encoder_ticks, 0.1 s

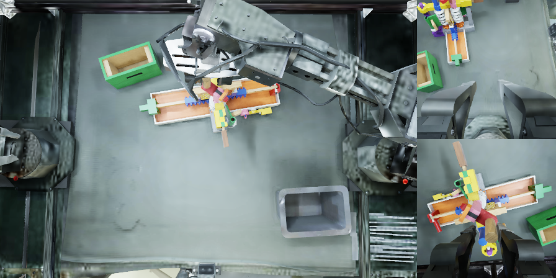R joints -20 26 -37 1 99 77, 148 -5 219, -1 0 -100, 8 100 0, 28. L joints -1 -63 32 1 77 -1, 8 309 319, 0 -69 -73, -100 1 0, 26. Camera -5 -7 717, 7 1 -100, 1 -100 0
1823,2344,1631,2059,3176,2921,28,2033,1329,2412,2060,2923,2038,26

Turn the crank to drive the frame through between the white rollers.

1820,2360,1600,2064,3186,2582,29,2033,1329,2412,2060,2923,2038,26
